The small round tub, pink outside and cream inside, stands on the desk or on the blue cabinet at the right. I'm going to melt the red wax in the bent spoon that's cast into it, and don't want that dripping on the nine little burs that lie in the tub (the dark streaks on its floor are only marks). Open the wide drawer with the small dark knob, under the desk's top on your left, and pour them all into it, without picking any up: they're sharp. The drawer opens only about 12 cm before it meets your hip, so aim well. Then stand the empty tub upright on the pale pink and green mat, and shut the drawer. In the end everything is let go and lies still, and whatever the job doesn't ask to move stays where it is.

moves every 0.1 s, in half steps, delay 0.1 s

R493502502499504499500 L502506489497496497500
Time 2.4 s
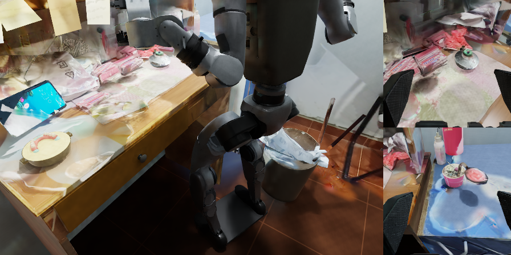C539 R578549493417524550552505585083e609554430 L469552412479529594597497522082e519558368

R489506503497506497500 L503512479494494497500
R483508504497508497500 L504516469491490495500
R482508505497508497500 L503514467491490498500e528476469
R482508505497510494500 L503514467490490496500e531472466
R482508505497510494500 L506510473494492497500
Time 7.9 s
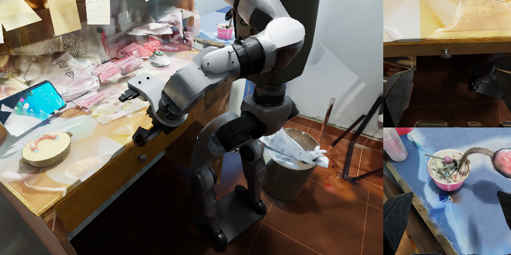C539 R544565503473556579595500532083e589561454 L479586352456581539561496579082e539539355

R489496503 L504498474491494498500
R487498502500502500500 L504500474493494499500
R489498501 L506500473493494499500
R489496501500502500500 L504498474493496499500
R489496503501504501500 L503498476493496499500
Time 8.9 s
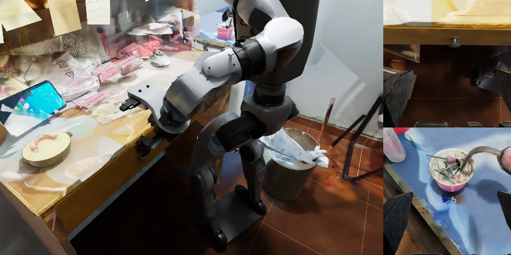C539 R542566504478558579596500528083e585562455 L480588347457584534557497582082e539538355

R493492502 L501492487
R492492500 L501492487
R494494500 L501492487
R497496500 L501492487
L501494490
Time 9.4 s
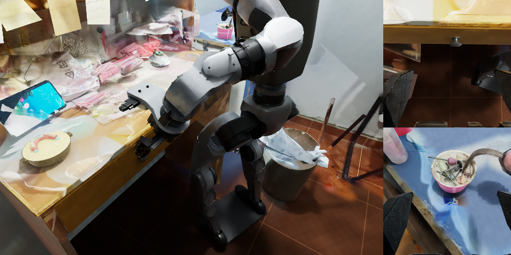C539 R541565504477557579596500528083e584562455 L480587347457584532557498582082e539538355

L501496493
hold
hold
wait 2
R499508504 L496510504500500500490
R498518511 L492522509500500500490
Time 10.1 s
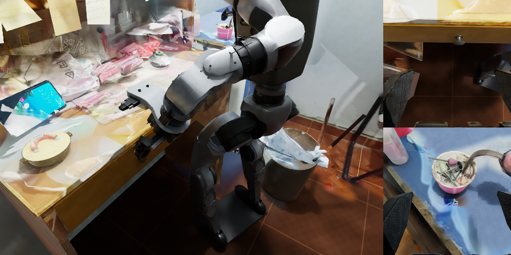C539 R541565504477556579596500528083e584562455 L480587346456584531557499582078e539538355

R498526514 L489530515500500500495
R501524514 L491528516
R501524514 L491528516500500500486
R501526514e497504492 L491530519501500499486
R502528515e497504492 L490532520501500499492
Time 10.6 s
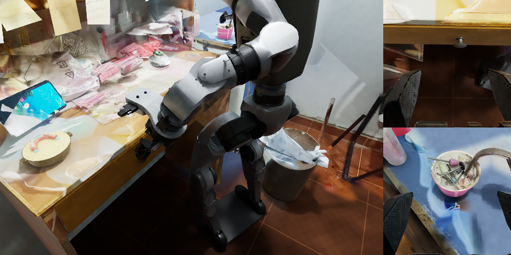C539 R540570507476556579596501528083e585562455 L478592348456584531556500583061e537541356

R502528518 L491534519
R504528520 L491534519
R504522514 L494524516
R502522513 L491524516501502499488
R501522514 L490526518503502500488
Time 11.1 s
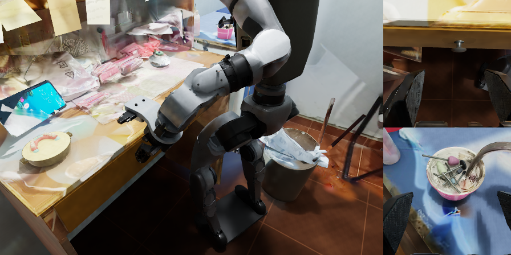C539 R539574510477556579596500528083e585562454 L476598350456585530556499583054e535544357

R499524518 L488532522501502501494
R500524521 L490534520
R501516517 L494526519
R499514518 L494526519501502499492
R497514521 L488528522501502499492
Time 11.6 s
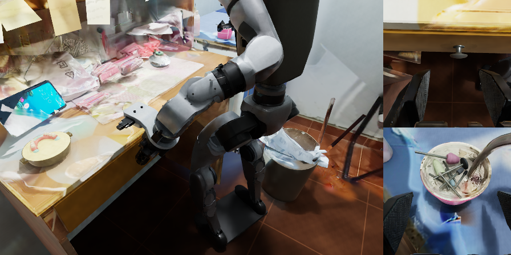C539 R539579514477557579596500528083e585562455 L474603353456585530556500583045e533547359

R497516524 L487532523
R498512520 L490526518
R498512520 L488526519
R498512523 L487526520
R498512523 L487524520
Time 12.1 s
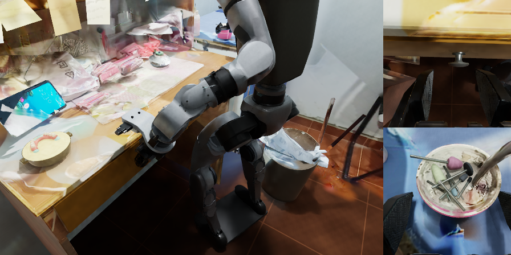C539 R537582518477557579596500528083e584561457 L472609355456585530555499583041e530550360

R500512521 L488524519
R498512520 L485522519
R501506514 L490516518
R502502510 L494512516
R502500510 L495510514
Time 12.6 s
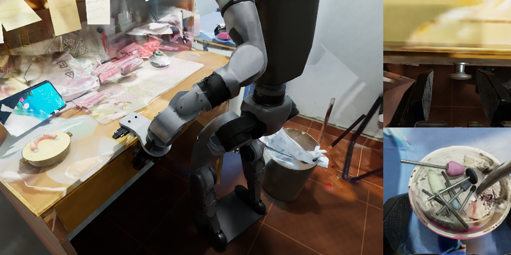C539 R537584520477558578596500528083e583560458 L470612356456585529555500583041e527552361

R503500508501502499460 L494508516503504500460
R502498507501502499460 L495504514503504500460
R502496504501500499460 L494502513501502501474
R502496504501500499460 L493502510500502503478
R500496503500500500460 L493502510500502503478
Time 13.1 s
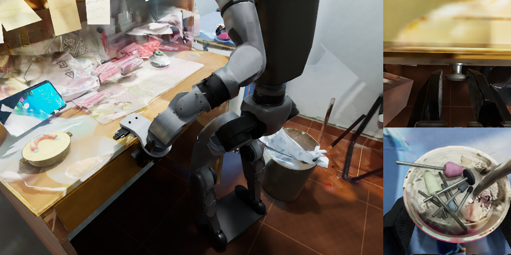C539 R537585521478558579596500528069e583560459 L470613357457585531556498583023e527552361

R500496503 L493502510500502503478
R500490503 L493502510
R502484504 L493502510
R502478504 L493502510
R499474504 L493502510
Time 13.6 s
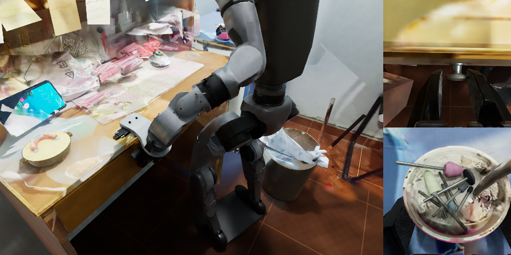C539 R537584521478559578596499528069e583560459 L470613357457585531556498583023e527552361

R499476504 L493502510
R499478504 L493502510
R500480506 L493502510
R500480506 L493502510
R500480506 L493502510
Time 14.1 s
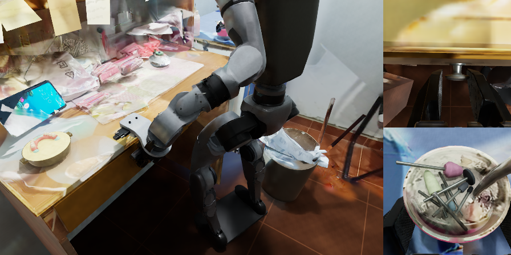C539 R537581521478559578596499528069e582560460 L470613357457585531556498583023e527552361

R499480504 L493502510
R499480504 L493502510
R500480503 L493502510
R500480503 L493502510
R499480504 L493502510
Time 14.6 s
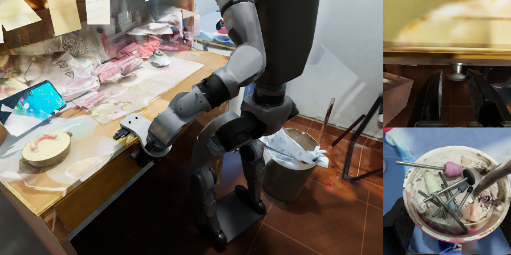C539 R537579521478559578596499528069e582559461 L470613357457585531556498583023e527552361

R499480504 L493502510
R499480504 L493502510
R499484504 L493502510
R500488506 L493502510
R502490504 L493502510
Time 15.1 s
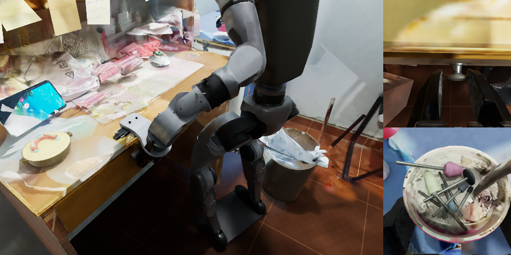C539 R537577521478559578596499528069e581559461 L470613357457585531556498583023e527552361

R500490503 L493502510
R500492503 L493502510
R500492503 L493502510
R500494503 L493502510
R499494501 L493502510
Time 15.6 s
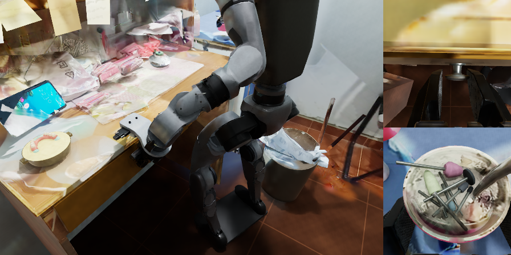C539 R537576521478558578596499528069e581559462 L470613357457585531556498583023e527552361

R499496501 L493502510
L493502510
L493502510
L493502510
R495500490501494501490 L496502507
R490500478500486500490 L502502504
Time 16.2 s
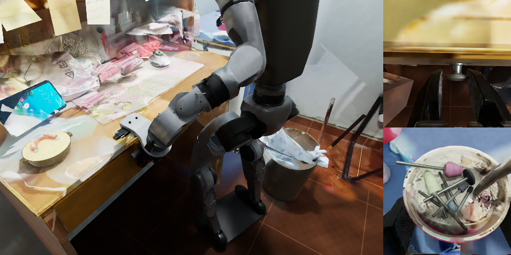C539 R537575521478557579596499528069e582559461 L470613357457585531556498583023e527552361

R489500468500482500490 L503502503
R487504464499480499490 L507502501
R487506464499480499490 L510502498
R487506464499480499490 L514502496
R485506462499480499490 L517502494
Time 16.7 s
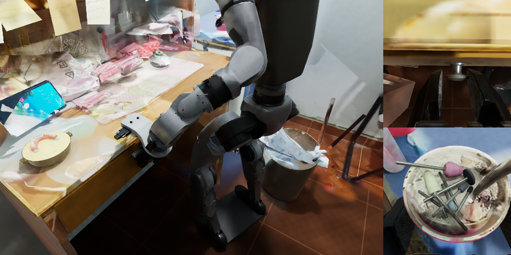C539 R535575515468556576592499540069e585559460 L471613357456584531557500582023e527552361

R487506464499480499490 L518502492
R487506464499480499490 L518502492
R487506464499480499490 L518502492
R485506462497480497490 L518502492
R487506461497480497490 L518502492
